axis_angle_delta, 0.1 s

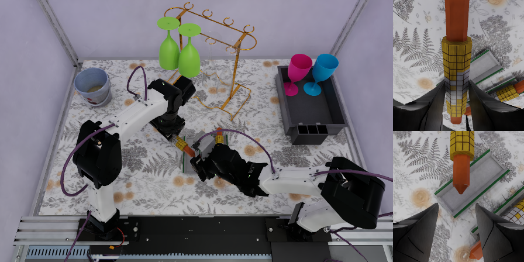R 207 14 89, 57 67 -48, 76 -65 1, 50. L 296 107 106, 17 19 -97, 75 -66 0, 30. Camera -173 11 945, 50 1 -86, 1 -100 -1

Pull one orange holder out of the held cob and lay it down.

right position: 2.3 2.0 2.0; rotation: 0.77 -0.62 -0.11 5.3; gripper: 5.0
left gripper: 1.5
